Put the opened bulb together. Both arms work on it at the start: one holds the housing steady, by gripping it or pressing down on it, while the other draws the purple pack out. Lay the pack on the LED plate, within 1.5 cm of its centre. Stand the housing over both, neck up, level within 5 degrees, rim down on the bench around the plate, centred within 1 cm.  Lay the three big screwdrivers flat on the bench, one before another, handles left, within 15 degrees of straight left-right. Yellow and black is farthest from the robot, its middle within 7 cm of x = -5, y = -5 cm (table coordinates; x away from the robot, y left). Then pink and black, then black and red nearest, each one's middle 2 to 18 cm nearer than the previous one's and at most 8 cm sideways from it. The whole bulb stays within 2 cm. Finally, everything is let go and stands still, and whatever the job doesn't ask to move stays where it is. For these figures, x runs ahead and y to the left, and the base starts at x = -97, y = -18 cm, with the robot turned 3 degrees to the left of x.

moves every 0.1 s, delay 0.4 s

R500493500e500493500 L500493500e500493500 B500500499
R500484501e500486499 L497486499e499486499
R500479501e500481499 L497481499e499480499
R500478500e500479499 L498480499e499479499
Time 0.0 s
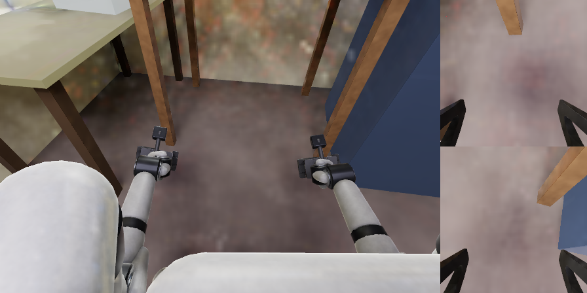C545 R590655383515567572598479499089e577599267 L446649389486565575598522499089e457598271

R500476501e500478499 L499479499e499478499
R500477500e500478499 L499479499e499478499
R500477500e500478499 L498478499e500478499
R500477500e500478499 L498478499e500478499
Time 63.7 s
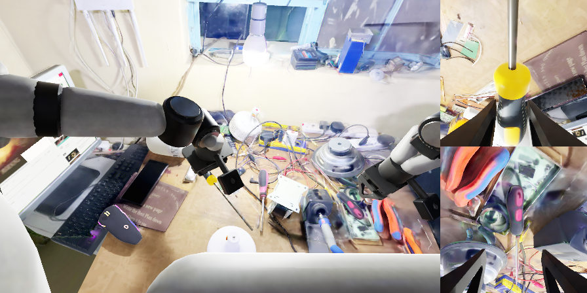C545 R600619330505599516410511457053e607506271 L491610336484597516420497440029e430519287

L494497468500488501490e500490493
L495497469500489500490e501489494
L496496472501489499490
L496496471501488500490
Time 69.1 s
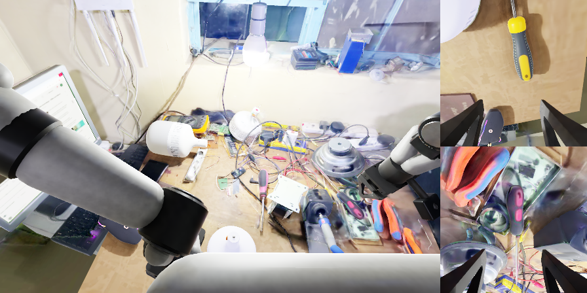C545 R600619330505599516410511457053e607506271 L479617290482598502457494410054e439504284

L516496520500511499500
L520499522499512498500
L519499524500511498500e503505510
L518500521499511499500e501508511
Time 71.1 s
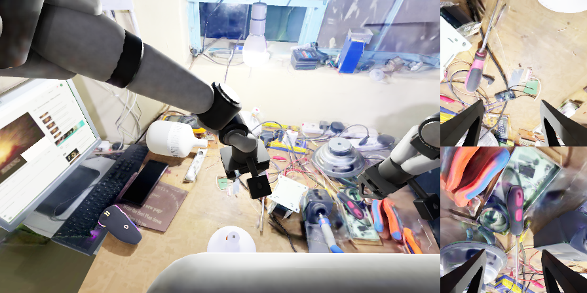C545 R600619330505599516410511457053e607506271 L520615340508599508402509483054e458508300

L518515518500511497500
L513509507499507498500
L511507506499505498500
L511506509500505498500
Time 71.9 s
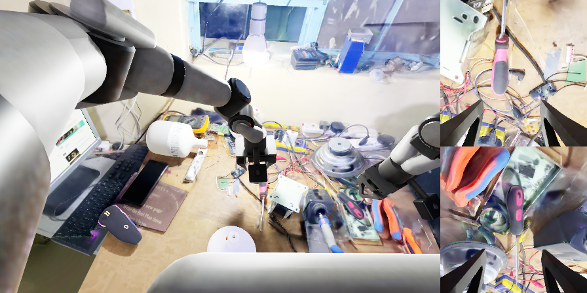C545 R600619330505599516410511457053e607506271 L529623354515599505401515508054e468521308

L506503504499503499500
L507503504499503499500
L507503504500503499500
L506502502
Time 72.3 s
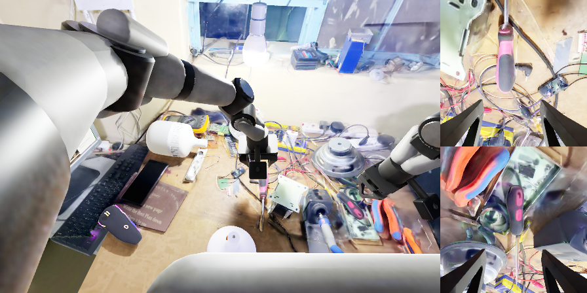C545 R600619330505599516410511457053e607506271 L531625356517598504402516513054e472525309

L504501500
L503499499
L502499499
L502499499
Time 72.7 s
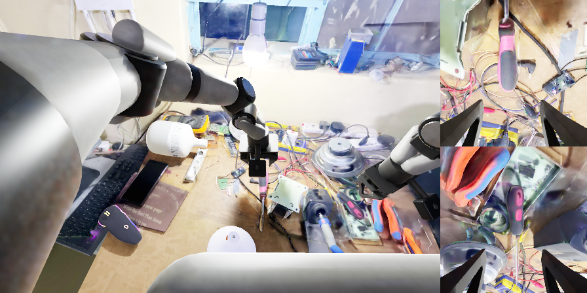C545 R600619330505599516410511457053e607506271 L533626358517598503403517516054e474527310

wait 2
R504514498500498504492 L504511502499500497500
R507528496500496508492 L506522504499500494500
R511537492499496509495 L506530502498500494500
R507523492499498505500 L505519498498500496500
R504524495499498503500 L508517498
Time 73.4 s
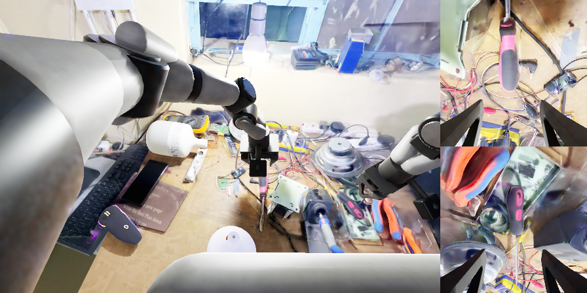C545 R599621330502599517411509456050e608508272 L534627359520598503403519516054e475529310

R501529502501497504500 L508521501500500498500
R501528500500498504500 L508520499
R498525498 L506519496
R496523505 L507517499
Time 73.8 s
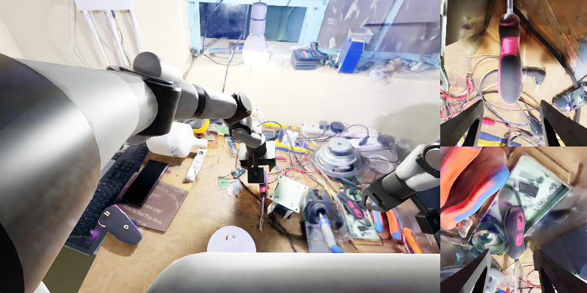C545 R603632328493598516412502453045e609515274 L536636360525597502404524516054e478537311

R494519507 L507515499
R494516503 L506515496
R499508502500499499460 L505508497499501500460
R500502504501499499460 L502502499499500500460
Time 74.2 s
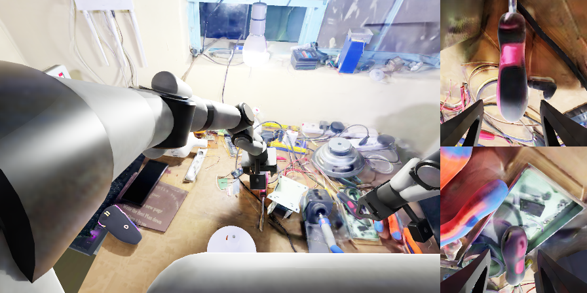C545 R603644329489598516412498452045e609522279 L538644361526596502405526515054e483543310

R499499504501499500471 L502499500500500500461
R500499504501500500472 L501499500500500500468
R500499504501500500472 L500499500500500500468
R499498504 L501499500500500500468
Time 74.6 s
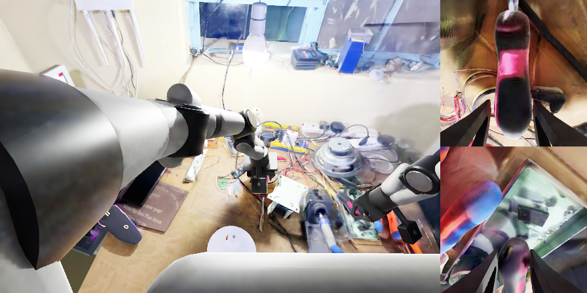C545 R602647328489598515412498452030e608526281 L539647360526596501405526515033e486546310

R500484502 L498492503
R500469500 L496484507
R502466500 L495483509
R505461497500501498490 L495473507
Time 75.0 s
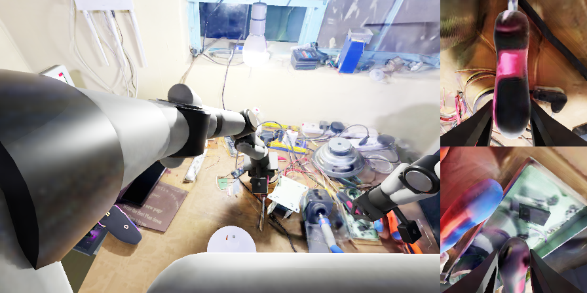C545 R602647329489598515413498451030e608523280 L539647360526596501405526515033e487545310

R501454493499501497490 L497464503
R494445497501501495490 L491455504
R493441503502501493490 L487453504
R495464501501501496490 L485457503
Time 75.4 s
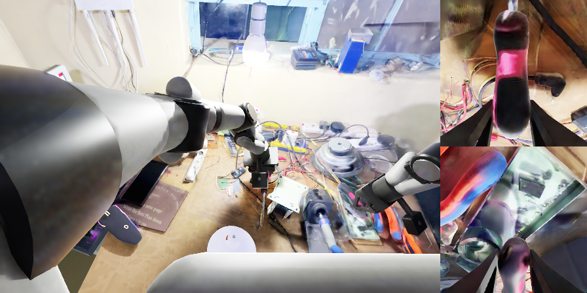C545 R602636329490598516413500450030e609517276 L540641361528596500405528515033e485541310

R500487500 L488461503
R502501494 L491466501
R502502495 L493480500
R503501495 L495484499
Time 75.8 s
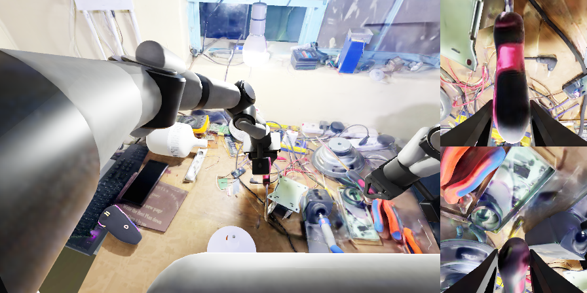C545 R598616330496598517414506450030e608506269 L536622361527596501405527515033e477529310

R502501495 L493485499
R501500497 L493485499
L493487500
L494490499
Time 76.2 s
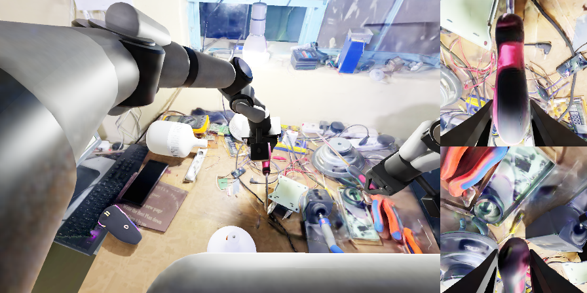C545 R599616329497598517413506450030e608505268 L535613361528596501405527515033e474522309

L495491499
L495492499
L496492499
Re504503497 L496492499
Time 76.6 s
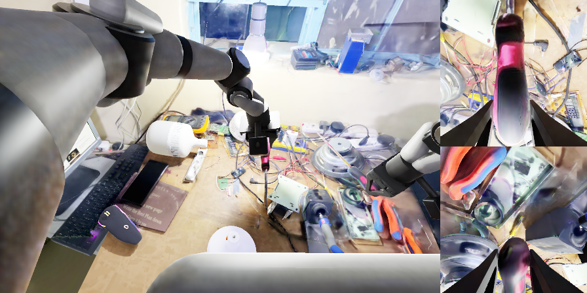C545 R599616329497599517413505451030e608505268 L534609361528596501405527515033e472519309

Re504503497 L496494499
L496497499
L497499499
L498499499
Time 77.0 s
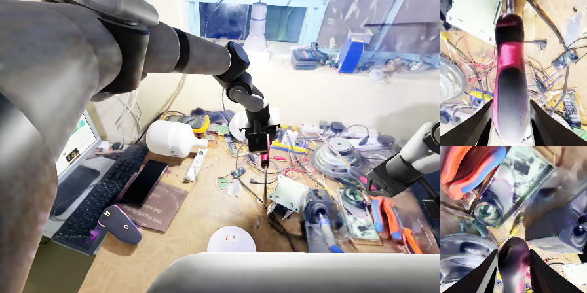C545 R599616329497599516413505452030e608505268 L534606361528596501405527515033e472517308

L498499499
L498499499
L498499499
hold
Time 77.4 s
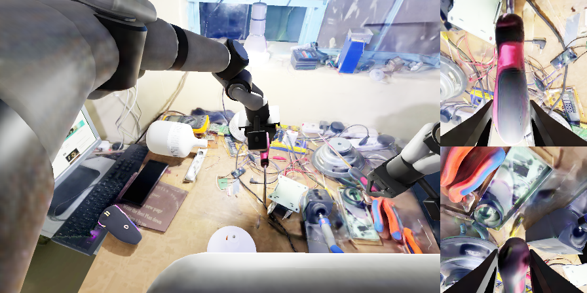C545 R599616328497599516413505452030e609505267 L533606361528596501405527515033e471517308

hold
hold
hold
B495502500
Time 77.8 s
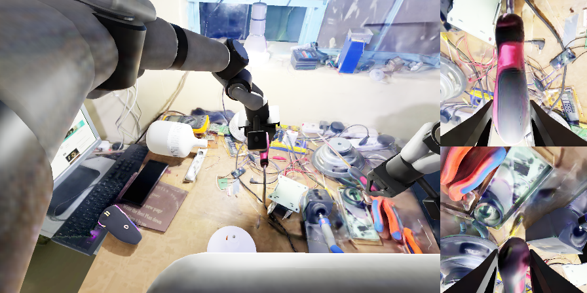C545 R599616329497599517413505451030e609506267 L533605361527596501405526515033e471516307

B491503499
B486504500
B483505500
B482505500
B481506500
B481506500
B481506500
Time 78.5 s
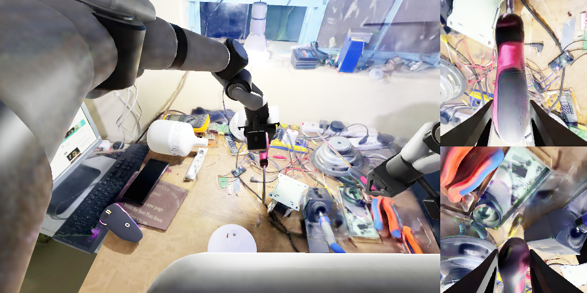C545 R599616329497599517413505451030e609506267 L533605361527596501405526515033e471516308

B482506500
B482505500
B482505500
B482505500
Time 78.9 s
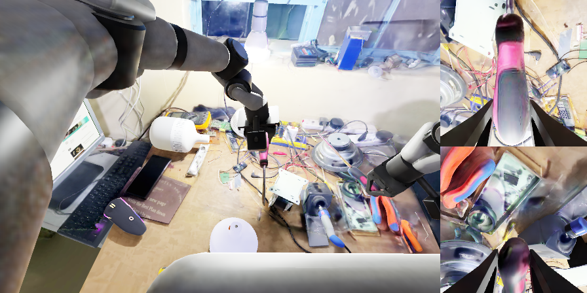C545 R599616329497599517413505451030e609506267 L533605361527596501405526515033e471516308

B481505500
B481506500
B481506500
B482506499
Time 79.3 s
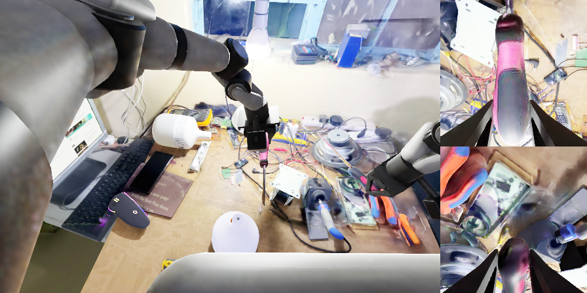C545 R599616329497599517413505451030e609506267 L533605361527596501405526515033e471516308

B482505500
B482505500
B482505500
B481505500
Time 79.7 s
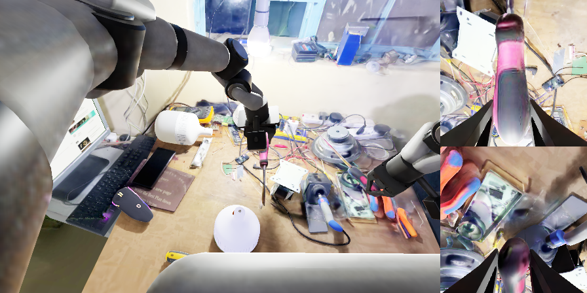C545 R599616329497599517413505451030e609506267 L533605361527596501405526515033e471516308

B481506500
B481506500
B482506500
B482505500
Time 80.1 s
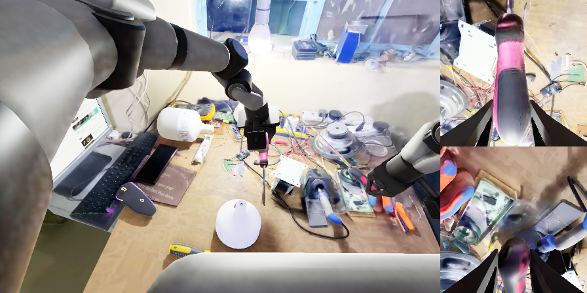C545 R599616329497599517413505451030e609506267 L533605361527596501405526515033e471516308

B482505500
B482505500
B482505500
B481506500
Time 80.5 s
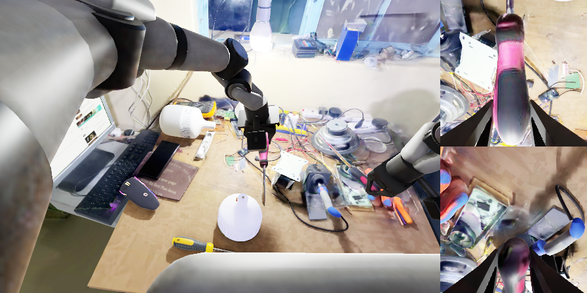C545 R599616329497599517413505451030e609506267 L533605361527596501405526515033e471516308

B481506500
B481506500
B481506500
B482505500
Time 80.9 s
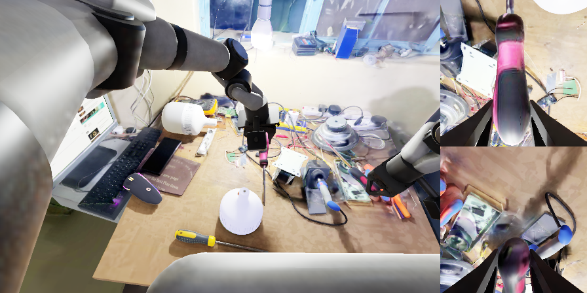C545 R599616329497599517413505451030e609506267 L533605361527596501405526515033e471516308

B482505500
B482505500
B482505500
B482506500
